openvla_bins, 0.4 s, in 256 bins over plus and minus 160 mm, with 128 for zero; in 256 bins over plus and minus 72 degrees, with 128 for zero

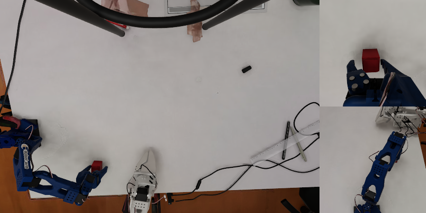R -228 216 814, -7 -30 95, -99 -6 -9, 49. Camera 758, 0 26 -97

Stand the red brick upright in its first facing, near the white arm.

125 133 99 124 134 130 113
